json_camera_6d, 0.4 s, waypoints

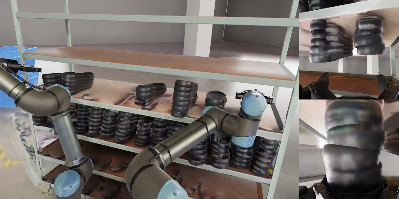R 473 -16 1032, 41 -11 91, -91 -17 38, 82. L -646 -175 1302, 59 -1 81, -79 -21 58, 87. Camera 1319, 3 -95 -32
{"right": {"position": [0.473, -0.016, 1.032], "rotation": [-0.106, 0.980, 0.171, -0.908, -0.166, 0.385], "gripper": 0.082}, "left": {"position": [-0.646, -0.175, 1.302], "rotation": [-0.167, 0.977, 0.135, -0.789, -0.214, 0.575], "gripper": 0.087}}

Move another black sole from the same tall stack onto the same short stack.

{"right": {"position": [0.469, -0.043, 1.021], "rotation": [-0.036, 0.944, 0.328, -0.908, -0.167, 0.384], "gripper": 0.042}, "left": {"position": [-0.645, -0.175, 1.302], "rotation": [-0.167, 0.977, 0.134, -0.789, -0.213, 0.575], "gripper": 0.088}}
